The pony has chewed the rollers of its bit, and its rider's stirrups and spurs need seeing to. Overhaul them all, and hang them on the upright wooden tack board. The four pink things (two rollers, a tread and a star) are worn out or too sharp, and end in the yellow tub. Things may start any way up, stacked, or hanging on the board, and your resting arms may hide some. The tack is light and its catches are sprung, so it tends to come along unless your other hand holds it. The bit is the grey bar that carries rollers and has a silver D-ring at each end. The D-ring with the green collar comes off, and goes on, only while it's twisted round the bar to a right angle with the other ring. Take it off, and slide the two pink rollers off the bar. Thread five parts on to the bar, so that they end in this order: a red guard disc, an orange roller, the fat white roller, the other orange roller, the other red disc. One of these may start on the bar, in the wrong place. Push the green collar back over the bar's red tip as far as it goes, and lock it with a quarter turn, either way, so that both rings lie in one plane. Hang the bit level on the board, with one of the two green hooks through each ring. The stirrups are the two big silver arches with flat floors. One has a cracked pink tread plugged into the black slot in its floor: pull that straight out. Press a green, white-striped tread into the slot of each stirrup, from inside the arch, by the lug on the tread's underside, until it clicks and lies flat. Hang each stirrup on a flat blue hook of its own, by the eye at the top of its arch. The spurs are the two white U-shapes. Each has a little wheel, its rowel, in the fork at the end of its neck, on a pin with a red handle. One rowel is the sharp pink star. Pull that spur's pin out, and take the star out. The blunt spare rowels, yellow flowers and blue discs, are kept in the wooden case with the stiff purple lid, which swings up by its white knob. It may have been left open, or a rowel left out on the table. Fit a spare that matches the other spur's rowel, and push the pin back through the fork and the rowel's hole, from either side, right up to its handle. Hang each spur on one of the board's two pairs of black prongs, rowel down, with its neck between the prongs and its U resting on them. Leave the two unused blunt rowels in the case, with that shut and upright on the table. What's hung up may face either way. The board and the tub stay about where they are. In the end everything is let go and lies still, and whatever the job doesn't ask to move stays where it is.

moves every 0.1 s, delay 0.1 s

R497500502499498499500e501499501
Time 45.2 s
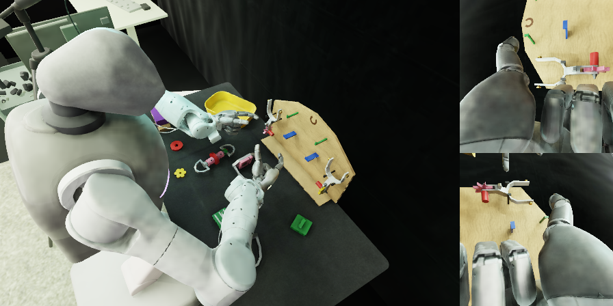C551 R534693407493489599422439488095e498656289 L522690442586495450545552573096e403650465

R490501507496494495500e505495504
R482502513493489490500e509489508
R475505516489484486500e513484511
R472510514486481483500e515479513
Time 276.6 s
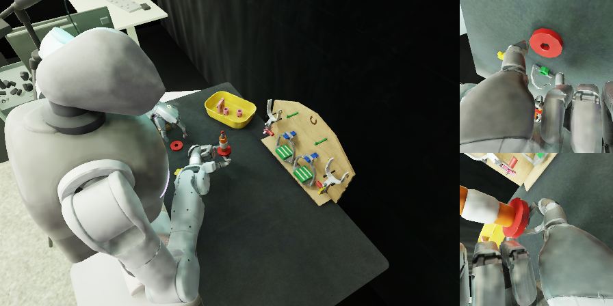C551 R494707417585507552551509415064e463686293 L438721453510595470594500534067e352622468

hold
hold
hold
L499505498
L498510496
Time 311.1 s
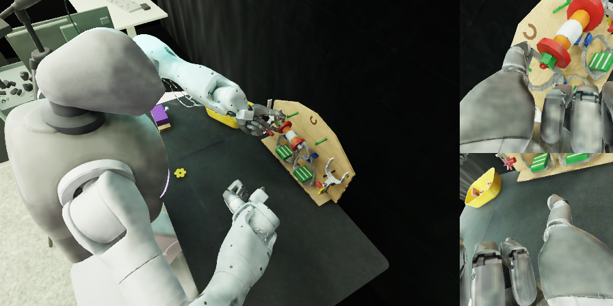C551 R517694372539516591591481464089e484641258 L547670421592504461498600504064e430624460

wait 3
L502500501499500499490
L503500502498500499490
L503499501497500499490
L503499501497499498490
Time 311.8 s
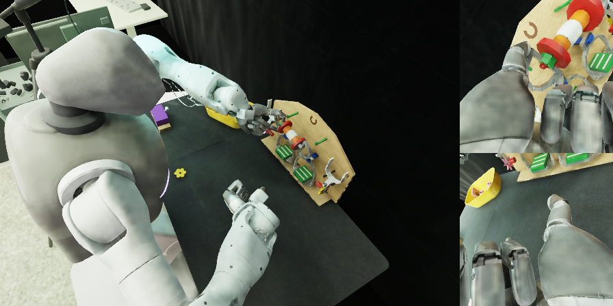C551 R517694372539516591591481464089e484641258 L547670422592502462498600502064e430625459

L503500501498499498490
L503500501498500499490e503495499
L503499501497500499490e503494499
L503498501
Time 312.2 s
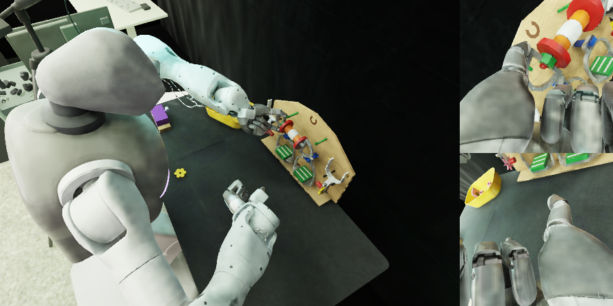C551 R517694372539516591591481464089e484641258 L548670422593500462500600499064e430625459

L503500501498500499490
L503500501
L503500501498500499490
L503499501498499498490
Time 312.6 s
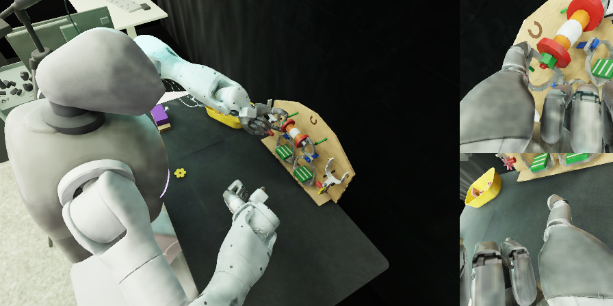C551 R517694372539516591591481464089e484641258 L550670423593497463502600496064e431625459

L503500501498499499490
L503500501498500499490
L503499501498500499490
L502499501
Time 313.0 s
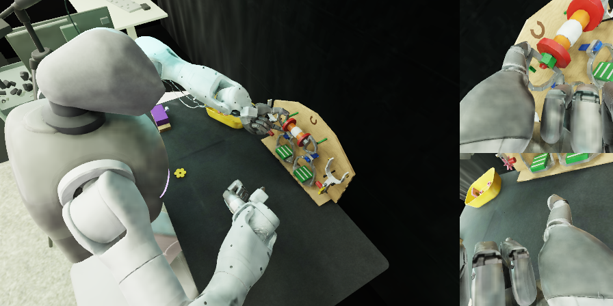C551 R517694372539516591591481464089e484641258 L551670424593494464503600493064e431625458

L503500501
L503500501
L503500501499500499490
L503499501
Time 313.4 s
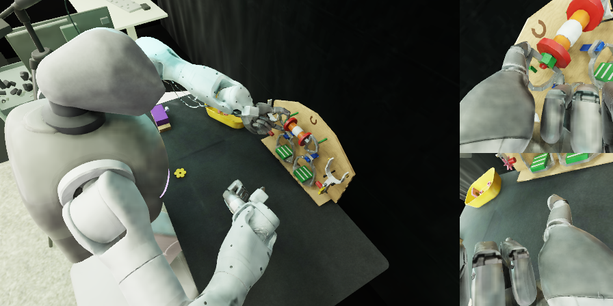C551 R517694372539516591591481464089e484641258 L552670424593494464503600492064e431626458

L503500501
L504500501
L503499501
L502499501
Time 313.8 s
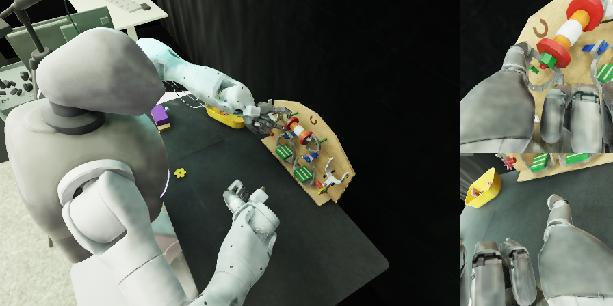C551 R517694372539516591591481464089e484641258 L554670425593493464504600491064e432626457

L503500501
L503500501
L503499501
L503499501
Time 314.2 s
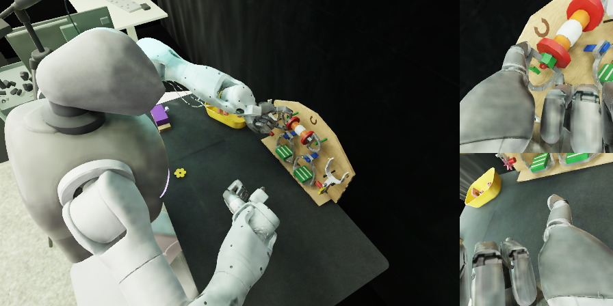C551 R517694372539516591591481464089e484641258 L555670426593493464504600491064e433626456

L503500501
L503500501
L503499501
L503499501
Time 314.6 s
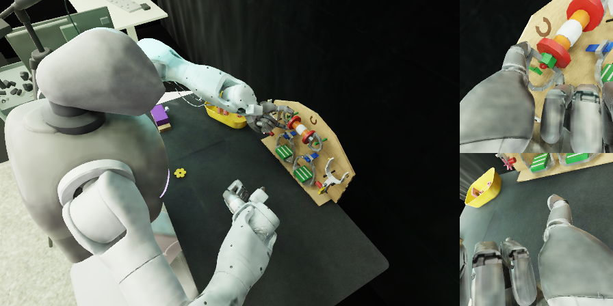C551 R517694372539516591591481464089e484641258 L556670426593493464504600491064e434626456

L503500501
L503501501
L503501501
L503501501
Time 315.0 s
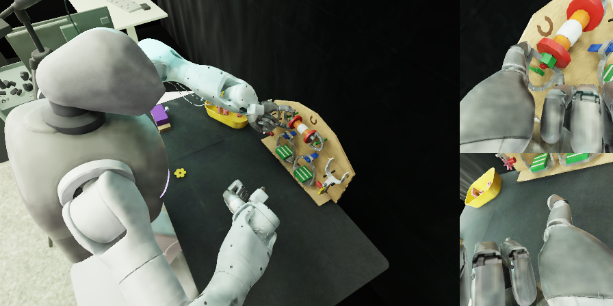C551 R517694372539516591591481464089e484641258 L557670427593493464504600491064e434626455

L503501501
L502501500
L501502500
L501503500
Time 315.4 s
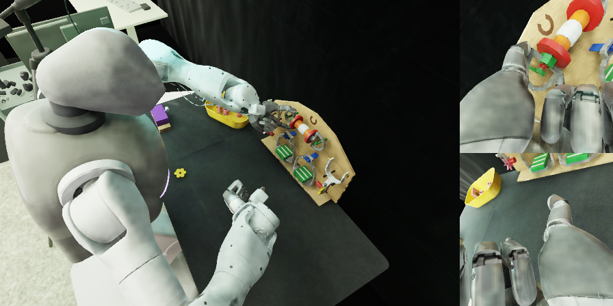C551 R517694372539516591591481464089e484641258 L558671428593493464504600491064e435626454

L501503500
L501503500
L500503500
L500502499
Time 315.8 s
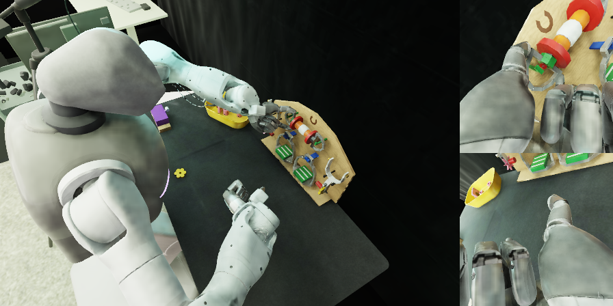C551 R517694372539516591591481464089e484641258 L559672428593493464504600491064e436627453

L500502499502501500490
L500503499503501501490
L501503500503500502490
hold
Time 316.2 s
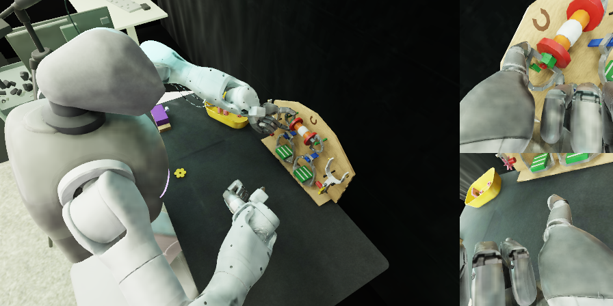C551 R517694372539516591591481464089e484641258 L559673428593495464503600494064e436627453

L500501499503501501490
L500503499505501503490
L500503500506501504490
L500503500507501503490
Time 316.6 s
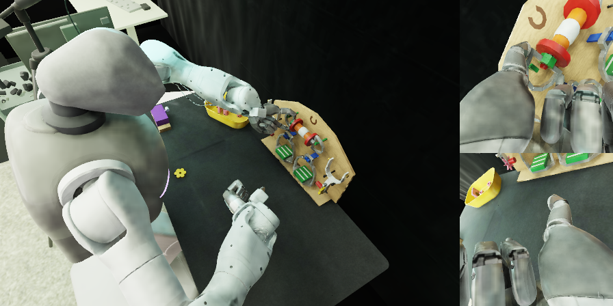C551 R517694372539516591591481464089e484641258 L559674428593501463499600499064e437625452

L500502500504500501490
hold
hold
hold
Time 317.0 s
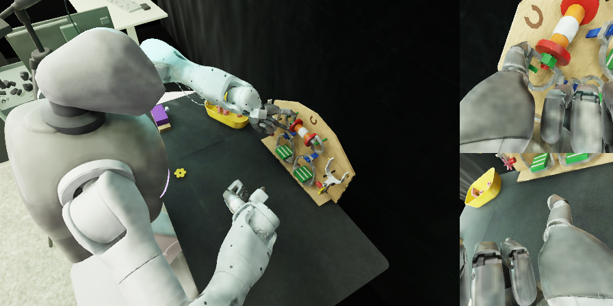C551 R517694372539516591591481464089e484641258 L559675428593504462498600504064e438624451

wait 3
L500500500500500501524
L500500500500500501524
L500500500500500500519
hold
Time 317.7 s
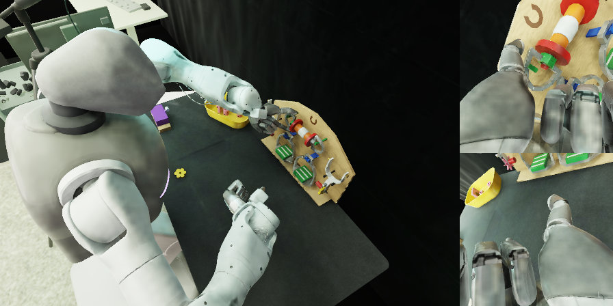C551 R517694372539516591591481464089e484641258 L559675428593504463497600504081e438624451

hold
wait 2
L495499502
L490499504
L489499506
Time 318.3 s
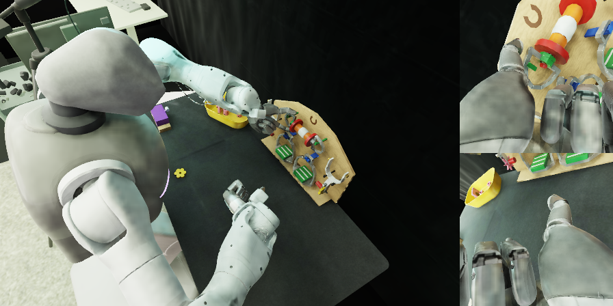C551 R517694372539516591591481464089e484641258 L557675428592504462497600504082e437624453

L488498506
L489496506
L490495506
L494496503
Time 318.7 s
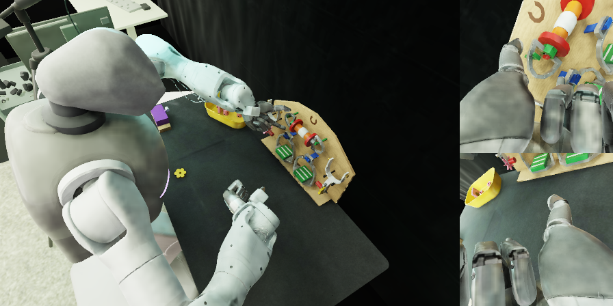C551 R517694372539516591591481464089e484641258 L552673430592504462497600504082e433623457

L494495504
L491494504
L489481502500500500461
L487469498500500500461
